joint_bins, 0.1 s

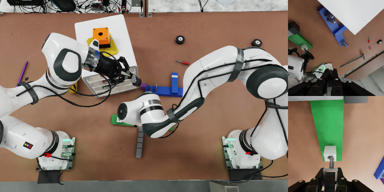R joints 31 41 55 -110 -33 93 24, 99 -97 92, 3 -57 -82, 99 -11 12, 29. L joints -27 -28 -24 -149 -75 137 -51, 261 78 345, -2 -76 -65, 81 -40 43, 10. Camera -98 20 1039, 36 0 -93, -1 -100 -1

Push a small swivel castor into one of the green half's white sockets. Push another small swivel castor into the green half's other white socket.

128 128 128 128 128 128 128 0 127 127 127 128 126 130 127 1
